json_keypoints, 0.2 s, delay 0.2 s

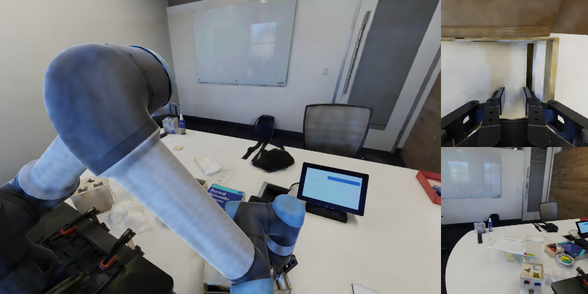R 521 377 41, -5 -3 -100, 88 48 -5, 26. Camera 541 34 664, -42 78 -46, 88 47 -3
{"arm": {"points": [527.0, 380.5, 160.5, 501.3, 366.4, 41.9, 541.6, 388.3, 39.5]}}

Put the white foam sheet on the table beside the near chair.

{"arm": {"points": [526.0, 380.3, 162.8, 485.1, 358.4, 47.2, 544.0, 390.0, 39.9]}}
